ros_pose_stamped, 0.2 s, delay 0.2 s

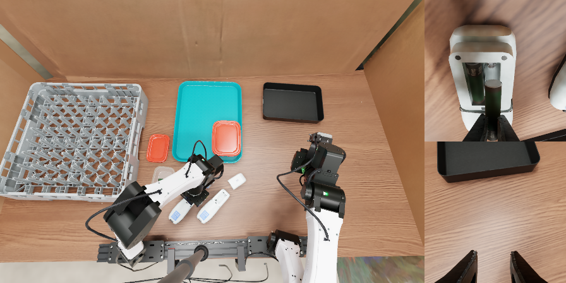R 286 -341 234, 68 -22 -70, -29 -96 2, 21. L 174 57 49, -25 24 -94, -69 -73 0, 9. Camera 54 -33 945, 37 0 -93, -4 -100 -1
right_pose: {position: {x: 0.2856, y: -0.3409, z: 0.2341}, orientation: {x: 0.913, y: -0.132, z: 0.381, w: 0.065}}
right_gripper: {position: 0.0211}
left_pose: {position: {x: 0.1736, y: 0.0569, z: 0.0492}, orientation: {x: -0.915, y: 0.362, z: 0.163, w: 0.067}}
left_gripper: {position: 0.0092}

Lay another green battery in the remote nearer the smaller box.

right_pose: {position: {x: 0.2857, y: -0.3406, z: 0.2342}, orientation: {x: 0.912, y: -0.133, z: 0.381, w: 0.065}}
right_gripper: {position: 0.0223}
left_pose: {position: {x: 0.1780, y: 0.0560, z: 0.0388}, orientation: {x: -0.916, y: 0.355, z: 0.169, w: 0.074}}
left_gripper: {position: 0.0000}
